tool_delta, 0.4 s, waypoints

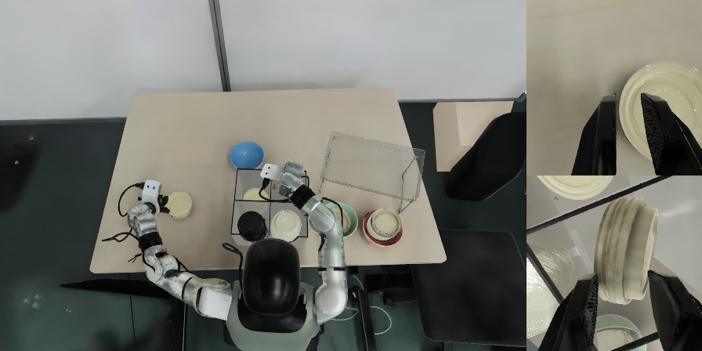R 70 937 494, -5 98 18, 38 -15 91, 36. L -351 995 495, 15 66 73, 98 0 -20, 18. Camera 1078, -1 86 50, 100 1 0

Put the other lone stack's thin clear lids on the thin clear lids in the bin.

R494505515495494498464 L496494503502497498501
